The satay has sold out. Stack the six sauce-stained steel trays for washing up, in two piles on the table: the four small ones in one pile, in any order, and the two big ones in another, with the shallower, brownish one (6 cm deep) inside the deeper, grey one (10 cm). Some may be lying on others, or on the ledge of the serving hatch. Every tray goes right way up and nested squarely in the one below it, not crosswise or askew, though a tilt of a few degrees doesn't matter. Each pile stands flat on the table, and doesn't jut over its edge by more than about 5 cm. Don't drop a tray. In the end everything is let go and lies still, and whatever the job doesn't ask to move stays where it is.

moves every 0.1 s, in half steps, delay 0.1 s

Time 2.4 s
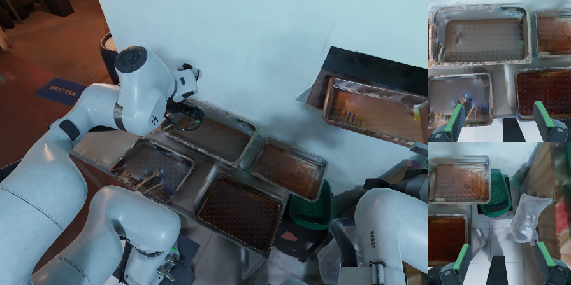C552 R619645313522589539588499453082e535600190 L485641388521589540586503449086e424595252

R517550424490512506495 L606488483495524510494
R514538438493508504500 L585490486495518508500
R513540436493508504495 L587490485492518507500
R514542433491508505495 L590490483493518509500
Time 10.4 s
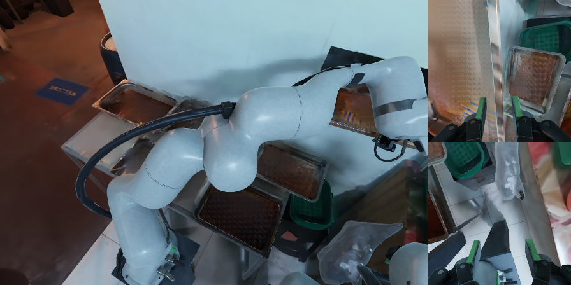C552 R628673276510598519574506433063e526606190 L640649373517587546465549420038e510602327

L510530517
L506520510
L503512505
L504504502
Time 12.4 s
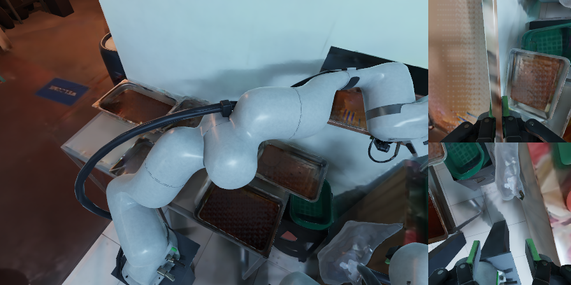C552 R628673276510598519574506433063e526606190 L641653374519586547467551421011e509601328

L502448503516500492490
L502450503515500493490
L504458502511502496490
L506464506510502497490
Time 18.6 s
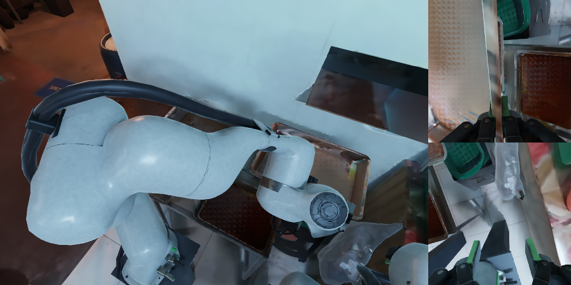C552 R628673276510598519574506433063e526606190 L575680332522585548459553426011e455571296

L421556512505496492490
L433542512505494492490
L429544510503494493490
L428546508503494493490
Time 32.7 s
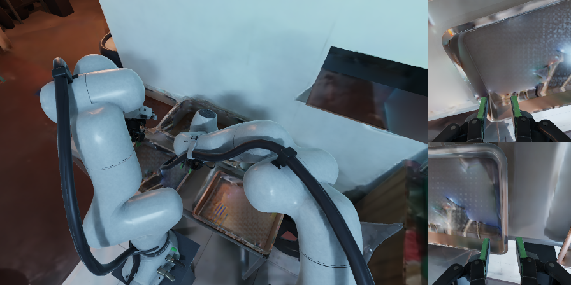C552 R470733387470594487586521454038e544610311 L400733428488597478577495436035e432592356

R495512491496500493500 L450512518492480486500
R494510494 L450512518492480486500
R496506498 L455510518492482486500
L465512516495486487500
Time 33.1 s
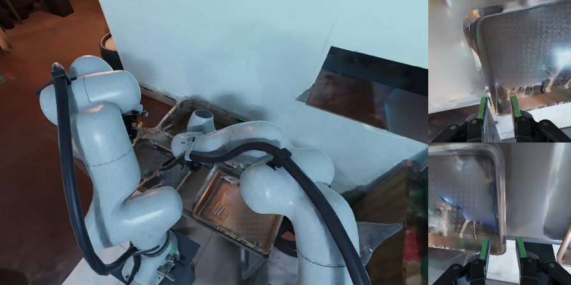C552 R469735386473595485587518454038e543611311 L390733429493596473583491445035e428596359

L474512515495488487500
R503498501 L483512515497490488500
L488510512497492488500
L492508510497492488500
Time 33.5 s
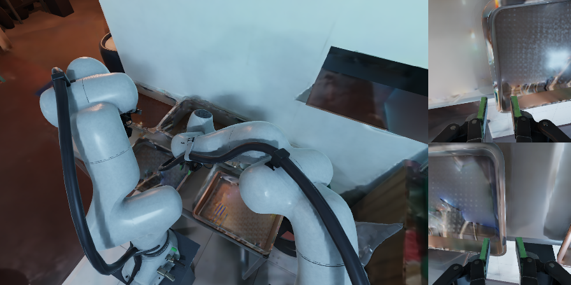C552 R469735386473595485587518453038e543611311 L385734430496595470586488450035e425599361

L492508510497494488500
L491508508500494488500
L491508508500494488500
L499508505500496488500
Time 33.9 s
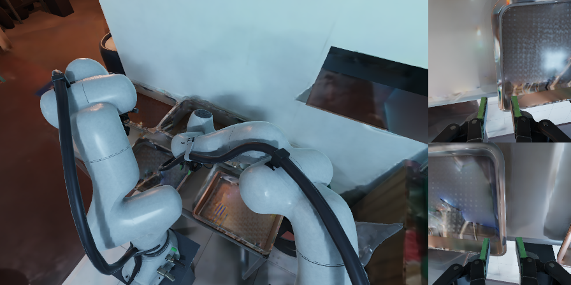C552 R469735386473595485587518453038e543611311 L382734431498595469587487453035e423601362

L503508505500498488500
L510508505501498490500
L512508504501500490500
L514508503501500490500
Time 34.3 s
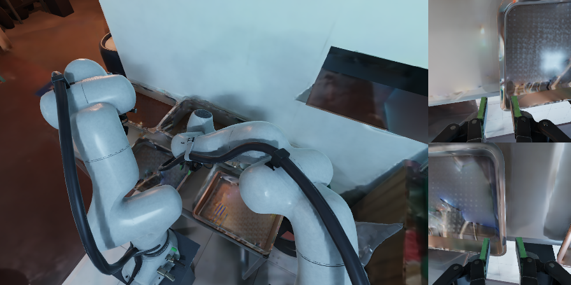C552 R469735386473595485587518453038e543611311 L381734431498595469588487454035e422602362

L513506502501500490500
L510506501500500493500
L505504501
hold
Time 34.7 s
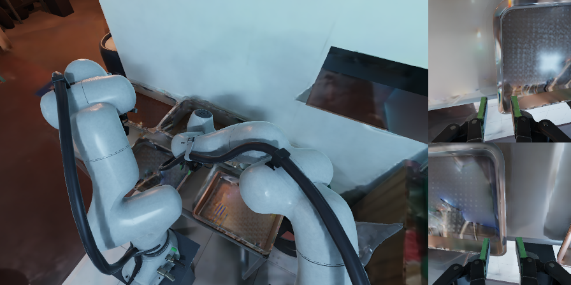C552 R469735386473595485587518453038e543611311 L383735432502595469587483454035e422602363

hold
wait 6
R495520496 L499522491
R489544493 L501544483
R479570489 L501572474
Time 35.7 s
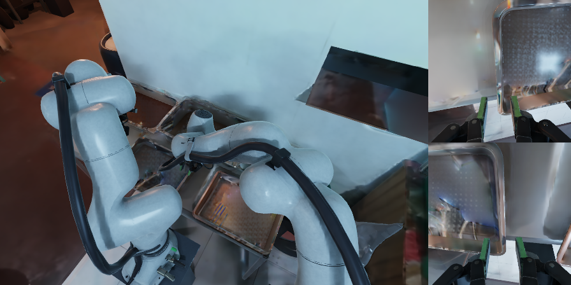C552 R469737384473595484587517453038e542613312 L383737430502595468587482454035e421604364

R470592490 L500590469
R469590495 L501584474
R469592500 L501582474
R468592505 L502580476
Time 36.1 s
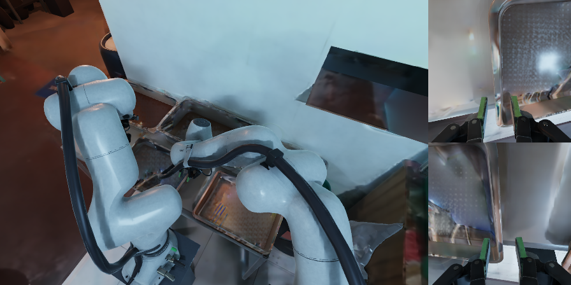C552 R466747381473595483587517453038e541617314 L383748427503594467587481455035e420608366

R469584511 L501572478507500503500
R472580515 L501568478507500503500
R477560521 L499546487
R484540524 L499526491
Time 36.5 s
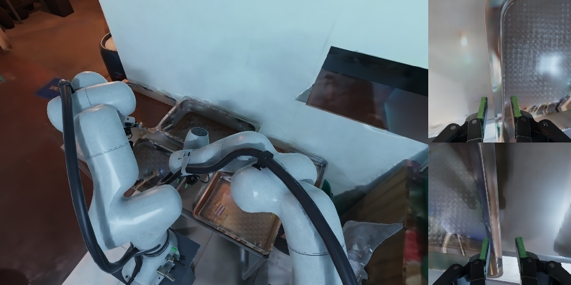C552 R463757379472594483587517453038e538623316 L384758423504594467587481455035e418612368

R489524525506500499500 L498508497
R491516524506500499500
R493514523506500499462 L500500500505502504465
R493516520506500499462 L500500500505502504465
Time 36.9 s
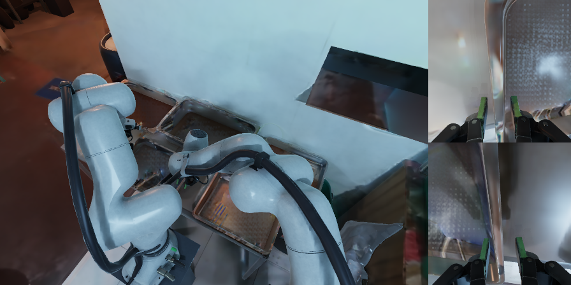C552 R463758380472595484587518454031e537625316 L383759424504595468587482455027e418613368

R493516516503500498464 L501498497502502503468
R495514510502500499474 L501496495501502502478
R496510505502500499484 L500494496499502503486
R499508503500500500487 L501496495499502503486
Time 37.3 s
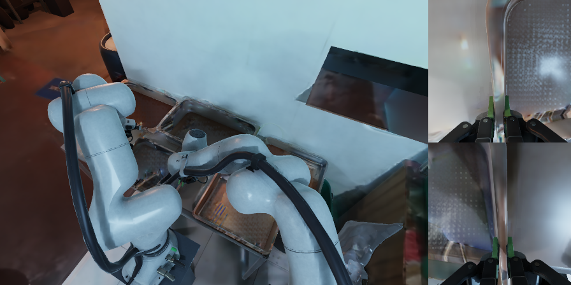C552 R462759381473595485587518454013e537626316 L383760424503595469587482454014e418613368

R499508503500500500487 L501496495499502503486
R499508503500500500487 L501496495
R499508503 L502496496
R501508502 L504496495
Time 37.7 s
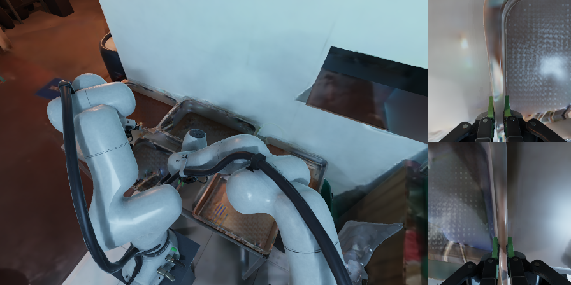C552 R462759381473595485587518454013e536626316 L383759424502595470587483453014e418612368

R501508502 L504498495
R501508502 L504498495
R501498502 L503488498
R501486502 L503478498
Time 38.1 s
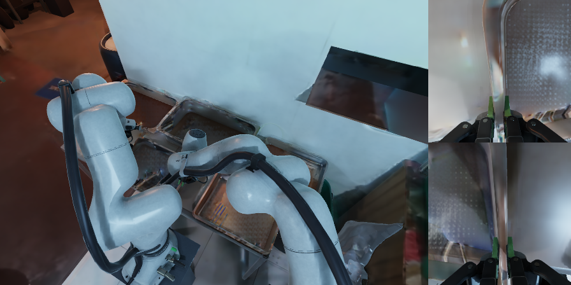C552 R462759381473595485587518455013e537626316 L383759424501595470587484453014e418611368

R501464502 L503456498
R501442502 L503438498
R501428502 L503430498
R502418499 L505428497
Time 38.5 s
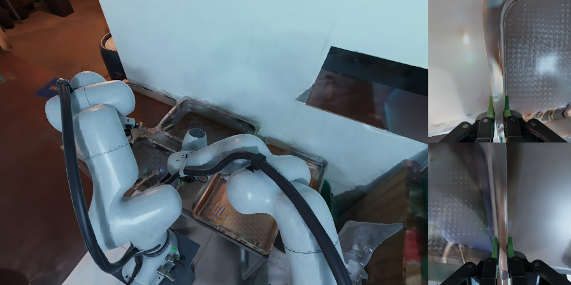C552 R462757382472595486587519455013e537625316 L383754424500596471587485453014e419609366

R503428493 L508446493495498496490
R505444490 L508466490495500496490
R506460487 L512484488494500494490
R505468485 L512494488494500494490
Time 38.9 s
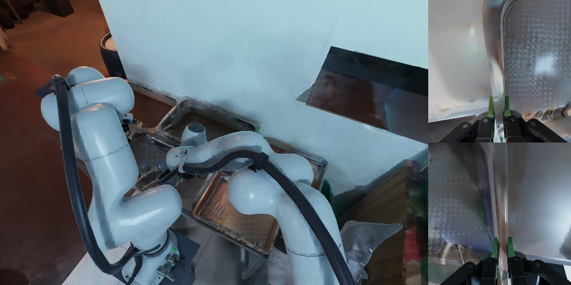C552 R462752383473595486588518456013e537622315 L382748424500596471588486454013e420605364

R506470487 L511496491494500494490
R503470489 L509494492494500494490
R501474495 L508494498
R499480498 L504494502
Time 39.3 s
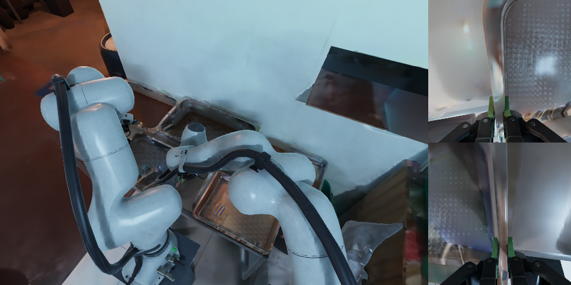C552 R463749381474595484588517455013e538619314 L383747423501595468587484454013e420605364

R497488502 L503498505
R495494503 L500502507
R493500504 L500506507
R493502504 L500506507
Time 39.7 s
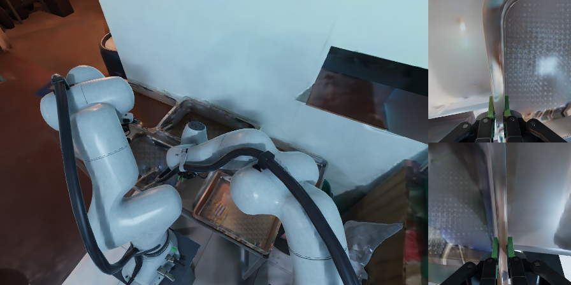C552 R463747381474595485587517455013e538618314 L384746423502595468587483454013e421604363

R492504502 L499506505
R492504502 L499506505
R492504502 L498506504
R492504502 L498506504
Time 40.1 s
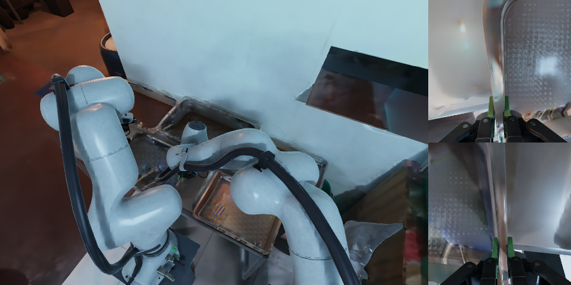C552 R463747381473595485587517454013e538618314 L384747423502595468587482454013e420605364

R494504501 L498506504
R495504503 L499504503
R495504503
R497504502
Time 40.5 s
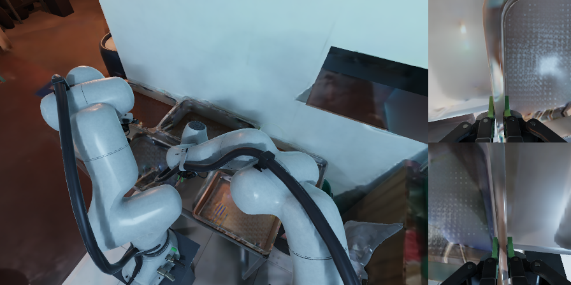C552 R463747381473595485587517454013e538618314 L384747423503595468587482454013e420605364

R497504502
R497504502
R497502502
R497502502
hold
R511476496 L512476493
R525450487 L527452486
R550442475 L552442474
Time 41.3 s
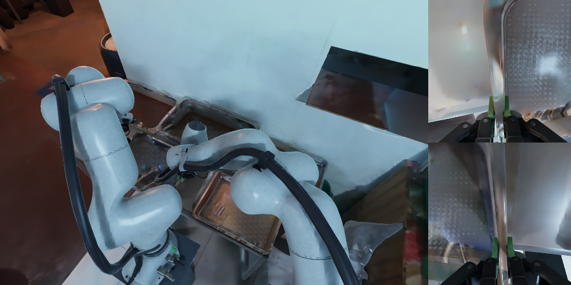C552 R462747382472595485587518454013e539617313 L383747424503595469587482454013e421604363

R576436459 L577438458
R591440450 L590442448
R601450439 L600452438
R604458435 L604460433
